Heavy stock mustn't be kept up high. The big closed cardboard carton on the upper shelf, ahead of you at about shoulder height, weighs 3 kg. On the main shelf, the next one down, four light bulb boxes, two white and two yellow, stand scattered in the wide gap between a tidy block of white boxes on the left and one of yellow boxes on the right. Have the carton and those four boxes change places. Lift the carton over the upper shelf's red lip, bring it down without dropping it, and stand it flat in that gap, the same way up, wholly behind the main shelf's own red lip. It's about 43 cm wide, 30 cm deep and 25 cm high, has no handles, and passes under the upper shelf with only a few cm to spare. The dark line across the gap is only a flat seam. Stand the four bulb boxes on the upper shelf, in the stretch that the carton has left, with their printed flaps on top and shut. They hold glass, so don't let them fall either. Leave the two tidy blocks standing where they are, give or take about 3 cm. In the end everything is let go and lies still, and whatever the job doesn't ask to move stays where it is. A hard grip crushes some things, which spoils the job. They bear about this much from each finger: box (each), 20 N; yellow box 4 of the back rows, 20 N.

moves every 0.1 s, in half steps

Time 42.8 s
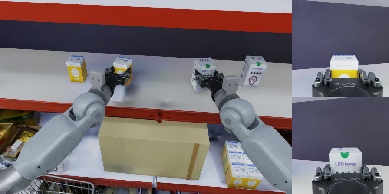C539 R558620445487509599599500513061e619647303 L483620449531508595595500469054e400647318

R425496520502492500500 L571506524500506500500
R455510513 L541522516
R474524507 L521532509500502500500
R492518504 L502528506
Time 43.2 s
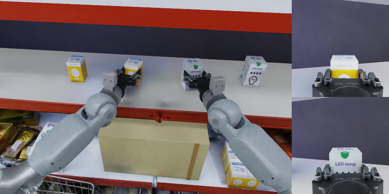C539 R549622447484508598599500516061e615649307 L491624452533508594594500467054e406647322

R498504502 L498512504
hold
hold
R500500500500500500529 L500498502500500500530
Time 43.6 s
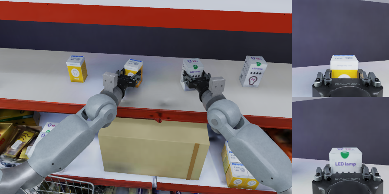C539 R549623447484508598599500516064e615649307 L491625452533508594594500467057e406648321

R500500500500500500529 L500498502500500500530
R503498478500500500522 L493498484500500500522
R508496456500500500507 L488500469500500500506
R510488433e542488456 L479498449
